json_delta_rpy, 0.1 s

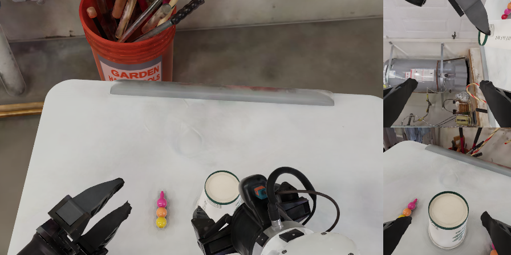R 469 -24 102, 68 33 -66, 43 -90 -1, 83. L 434 127 166, 77 -64 0, 0 0 -100, 83. Camera 165 15 777, 53 2 -85, 3 -100 0

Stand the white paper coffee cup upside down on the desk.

{"right": {"position": {"x": -6.3, "y": -2.9, "z": 8.9}, "rotation": {"roll": 0.1, "pitch": 0.1, "yaw": 0.0}, "grip": 1.00}, "left": {"grip": 1.00}}
